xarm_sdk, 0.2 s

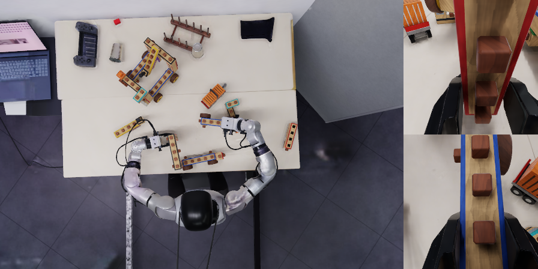R 344 -133 133, 18 65 -74, 98 -20 5, 31. L 298 109 80, 14 -95 -27, -99 -14 -2, 31. Camera 240 -24 1505, 5 -1 -100, -9 -100 0
right.set_servo_cartesian([344.0, -133.5, 133.1, 175.8, -41.8, 81.1])
right.set_gripper_position(322)
left.set_servo_cartesian([298.3, 108.8, 79.7, -175.6, -74.6, -86.4])
left.set_gripper_position(320)

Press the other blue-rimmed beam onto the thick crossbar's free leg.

right.set_servo_cartesian([348.3, -83.1, 90.8, 176.8, -42.7, 91.4])
right.set_gripper_position(0)
left.set_servo_cartesian([298.2, 108.8, 79.5, -176.0, -74.6, -86.1])
left.set_gripper_position(0)
